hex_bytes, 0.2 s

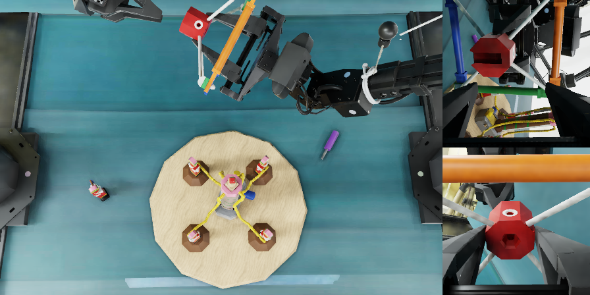R -21 544 354, -88 -22 41, 47 -36 80, 42. L -98 510 365, 95 24 -18, 13 -87 -48, 60. Camera 775, 1 96 28, 100 -1 0

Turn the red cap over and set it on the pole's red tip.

8467F282F7C68A58008B28008008008008008001FF
